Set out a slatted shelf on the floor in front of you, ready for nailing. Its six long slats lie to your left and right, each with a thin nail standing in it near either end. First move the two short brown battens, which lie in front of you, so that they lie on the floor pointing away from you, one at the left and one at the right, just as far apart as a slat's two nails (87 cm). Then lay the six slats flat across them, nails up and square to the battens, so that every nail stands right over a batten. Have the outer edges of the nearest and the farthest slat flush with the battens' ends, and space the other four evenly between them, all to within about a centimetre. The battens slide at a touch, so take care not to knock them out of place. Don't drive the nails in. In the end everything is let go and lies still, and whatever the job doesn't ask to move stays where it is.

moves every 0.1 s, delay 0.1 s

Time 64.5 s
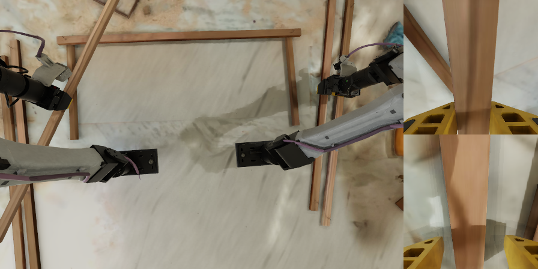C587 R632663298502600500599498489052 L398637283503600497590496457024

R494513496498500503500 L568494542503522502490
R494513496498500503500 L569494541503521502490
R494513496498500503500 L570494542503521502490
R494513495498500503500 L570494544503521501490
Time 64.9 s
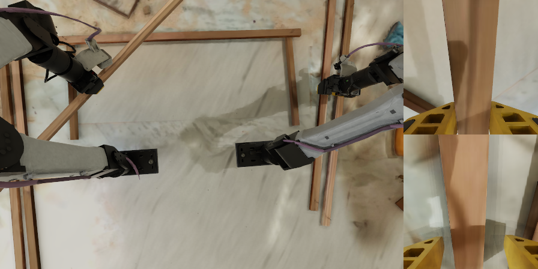C587 R632664298502600500599498489052 L422637296501600497572497431024

R494511496498500503500 L569494548502521501490
R496506497 L569496547501521501490
R497504498 L570497544500522501490
R498504498 L571497541500523501490
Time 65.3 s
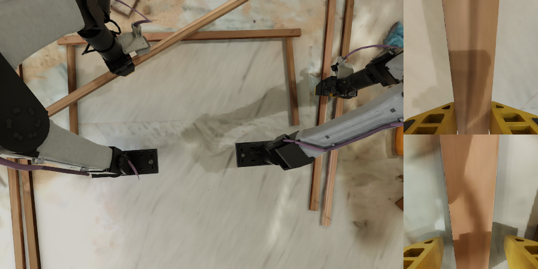C587 R631666297500600499599500489052 L447636312500600499550499413024

R497504498 L571497540500523501490
R497504498 L571497540499524501490
R497504499 L571497539499525501490
R497504498 L557513531499521501490
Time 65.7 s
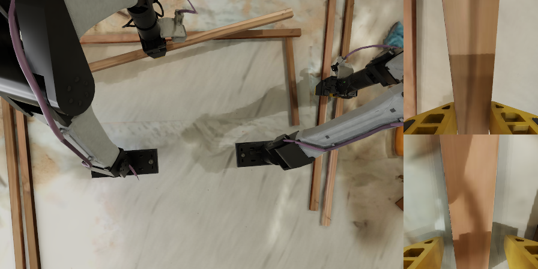C587 R631666297500600499599500489052 L472637327500600501525501403024

R497504498 L543528520498517502490
R497504498 L520539506497510502490
R497504498 L507543502497506502490
R497504498 L500531504
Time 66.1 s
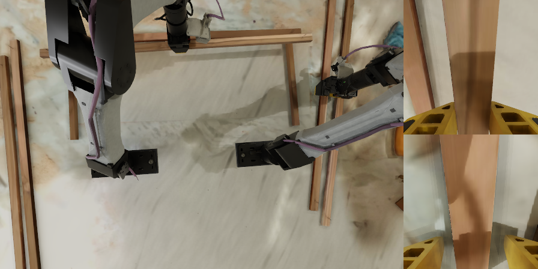C587 R631666297500600499599500489052 L486646332499600498508498400024

R497504498 L500522506
R497504499 L500513506
R497503499 L499507505
R497503498 L499505503
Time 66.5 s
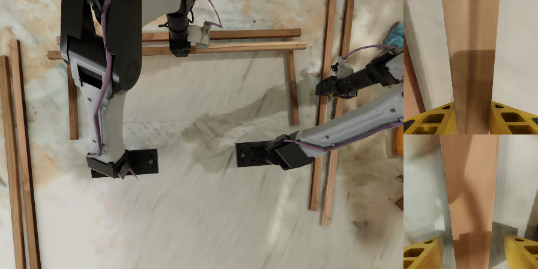C587 R631666297500600499599500489052 L487652333499600498506498400024

R498504498 L498504502
R498503498 L498504501
R497503499 L498504500
R497503499 L497504500
R497503499 L497504500
R498504498 L497504500
R498503498 L497504500
R497503498 L498504501
R497503499 L498503500
R497503499 L498503501
R498503498 L498503501
R498503498 L498503501
R497503498 L498503501
R497503499 L498503501
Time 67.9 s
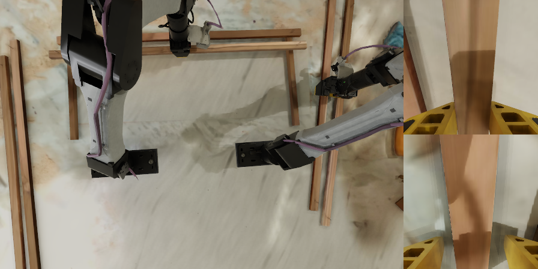C587 R631666297500600499599500489052 L487653333500600499506499400024

R497503499 L498503501
R497503498 L498502501
R498503498 L498501501
R497503498 L499499501
R497503499 L499499502
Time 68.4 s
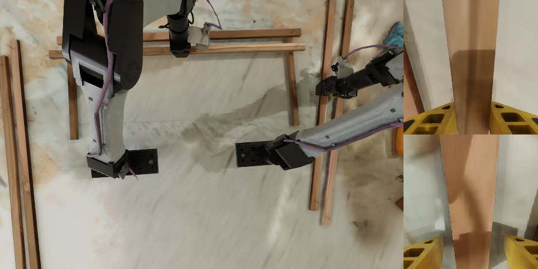C587 R631666297500600499599500489052 L487654333499600499505499400024

R497503499 L499499501
R497503498 L499499501
R498503498 L499499501
R498503498
R497503499 L499499501
R497503499
R497503499
R497503498500500501460 L499503501
R497503498500500501460 L499507500
R498503498500500501465 L500510500
R497500498499500501474 L500514499
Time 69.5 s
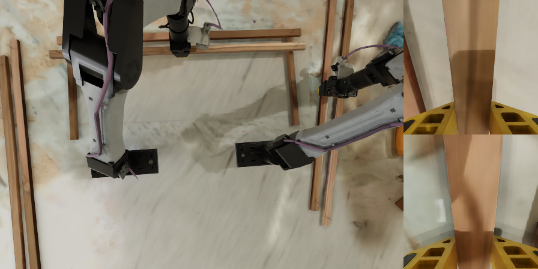C587 R631666297501600499599499489026 L487654334499600499505499400024

R497500498499500501474 L500515498
R497500498499500501474 L500515498
R498501497 L500513499
R497501498 L501512500
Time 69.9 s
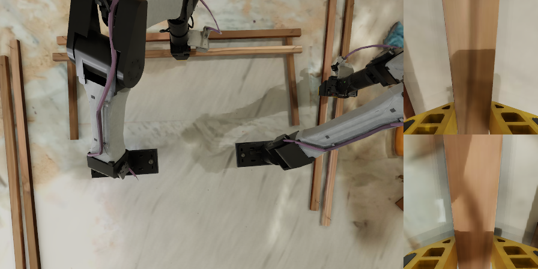C587 R631666297501600499599499489026 L486658333499600499505499400024

R497494498 L501511500
R497487498 L500511499
R498469497 L499509498
R498452498 L499507497
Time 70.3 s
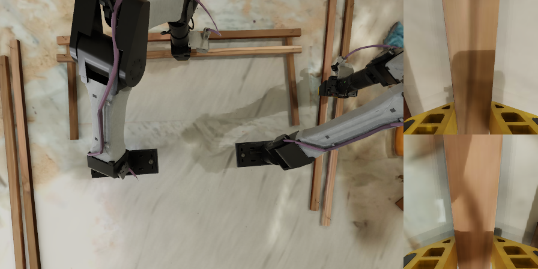C587 R631666297500600499599500489026 L487661334500600500505500400024

R499435498 L498505496
R503424502 L498505496
R507431505502500497490 L498505496
R506443504502500497490 L498505496
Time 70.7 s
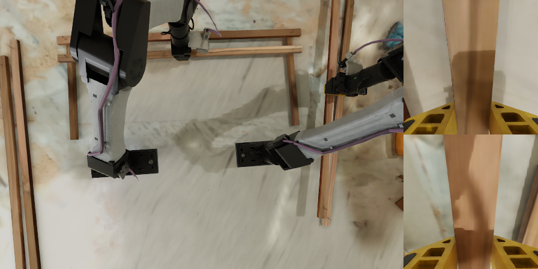C587 R630653296497600497599503488026 L487661334500600500505500400024

R503468500 L498505496
R500485499 L498505496
R502492500 L498505496
R503496502502500497490 L499505496
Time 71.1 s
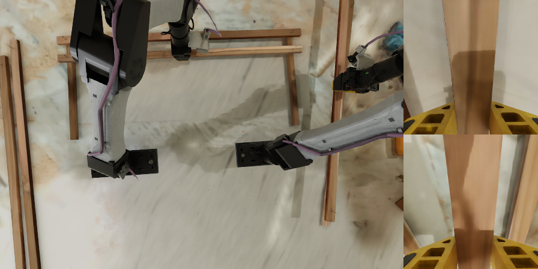C587 R630647296497600497599503488026 L487661334500600500505500400024

R503496502502500497490 L499505496
R504494503502500497490 L499505496
R505492504502500497490 L499505496
R505492503502500497490 L499505496
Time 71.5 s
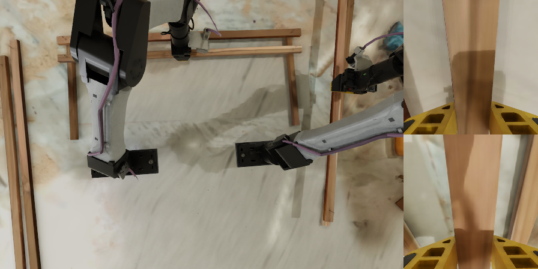C587 R630648296497600497599503488026 L487661334500600500505500400024

R505492503502500497490 L499505496
R505492503502500497490 L499505496
R504492503 L499505496
R504491503 L499504497
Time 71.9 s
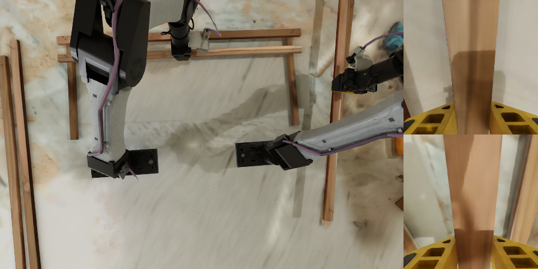C587 R630649296498600497599502488026 L487661334500600500505500400024

R504491502 L499504496
R504491502 L499504497
R504491502 L499504497
R503491503 L499504496
R503491503 L499504496
R503486502 L499504496499500501530
R503480502 L499504497499500501530
R498473503501498498490 L499504497499500501525
R492466504501496498490 L503496504
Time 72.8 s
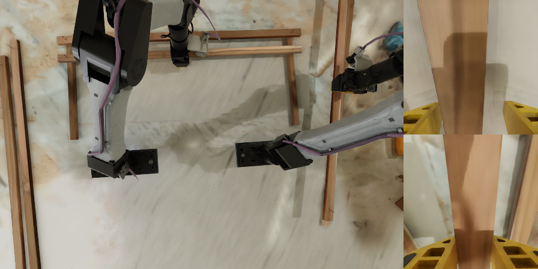C587 R630649296497600497599503488026 L485664332498600498505498400052

R485457506502493497490 L505488508503499498500
R478452509503490496490 L506487509503499498500
R463462509503485497490 L506479509503499497500
R450474507501481499490 L506470509503500497500
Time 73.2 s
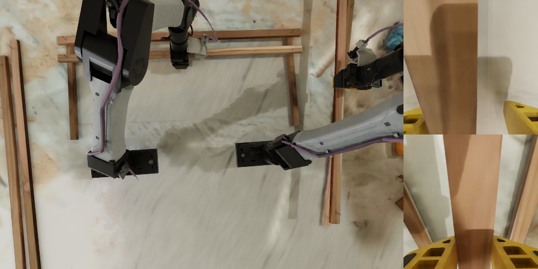C587 R625641298499600498600501494026 L485665331497600496506497400052

R442485506500478500490 L506451509503500497500
R442488508501477499490 L507431509504500497500
R445487510503477498490 L496415506505496497500
R449486512504478497490 L485404502507493496500
